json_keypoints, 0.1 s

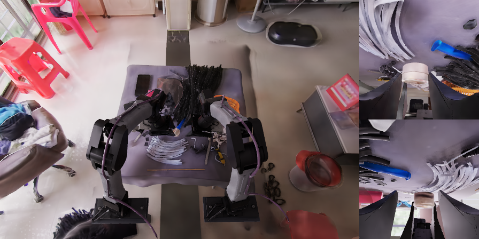R 339 -62 63, 1 34 -94, -100 1 -1, 57. L 329 18 68, -3 -26 -97, 100 -1 -3, 36. Camera -86 -23 886, 51 1 -86, -1 -100 -1
{"right": {"points": [337.5, -102.8, 175.6, 376.8, -62.1, 63.1, 300.3, -61.5, 62.6]}, "left": {"points": [332.8, 48.8, 184.2, 357.2, 17.6, 67.5, 301.2, 17.9, 69.1]}}

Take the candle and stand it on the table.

{"right": {"points": [337.4, -102.9, 175.6, 376.4, -62.3, 63.0, 300.4, -61.8, 62.5]}, "left": {"points": [337.6, 42.6, 189.5, 358.6, 11.4, 73.4, 314.6, 11.1, 73.9]}}
